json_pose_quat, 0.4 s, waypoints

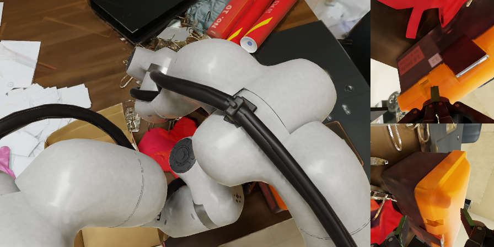R 521 -323 164, -35 -76 -54, 0 -58 81, 87. L 301 -299 187, -1 -62 -79, 87 -40 30, 0. Camera 73 -13 1049, 44 -15 -89, -33 -94 0
{"right": {"position": [0.521, -0.323, 0.164], "rotation": [0.451, 0.875, -0.082, -0.159], "gripper": 0.087}, "left": {"position": [0.301, -0.299, 0.187], "rotation": [0.281, 0.819, 0.472, -0.166], "gripper": 0.000}}

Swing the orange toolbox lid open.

{"right": {"position": [0.521, -0.332, 0.155], "rotation": [0.454, 0.873, -0.083, -0.155], "gripper": 0.088}, "left": {"position": [0.301, -0.298, 0.187], "rotation": [0.280, 0.819, 0.472, -0.165]}}
